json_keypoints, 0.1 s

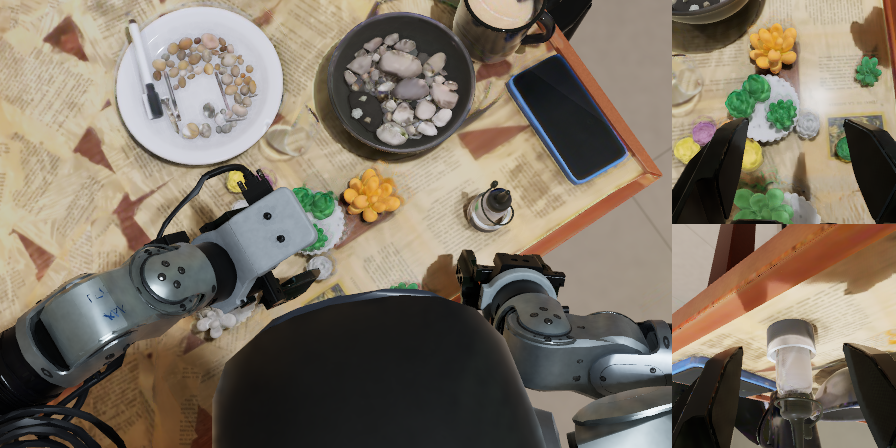R 154 -155 51, 48 -13 -87, 28 96 2, 54. L 198 37 101, 19 -62 -77, -95 -31 1, 56. Camera 101 18 732, 17 -3 -98, -20 -98 0
{"right": {"points": [95.8, -139.9, 155.4, 143.2, -190.7, 50.8, 164.1, -120.1, 51.9]}, "left": {"points": [175.1, 111.0, 192.4, 161.2, 25.4, 101.1, 233.9, 48.8, 100.0]}}

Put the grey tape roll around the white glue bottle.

{"right": {"points": [95.5, -139.8, 155.5, 142.7, -190.7, 50.9, 163.7, -119.9, 52.0]}, "left": {"points": [175.1, 110.9, 192.4, 161.0, 25.2, 101.1, 234.2, 48.7, 100.1]}}
